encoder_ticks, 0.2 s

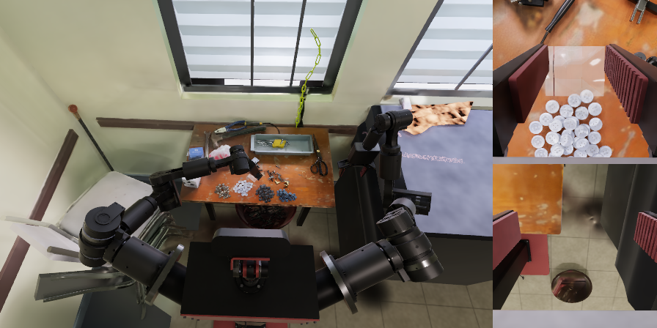R joints -69 60 125 -110 44 143 15, 440 -439 180, -2 0 -100, 1 -100 0, 86. L joints 24 94 -39 -65 -42 80 -35, 507 -8 44, 23 -20 -95, -66 -75 0, 46. Camera -178 -2 1271, 52 3 -85, 3 -100 -1
1264,2735,3475,797,2554,3679,2215,86,2320,3112,1604,1313,1566,2963,1653,46

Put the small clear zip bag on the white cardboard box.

1264,2735,3475,797,2554,3679,2215,85,2320,3112,1605,1313,1566,2963,1653,44
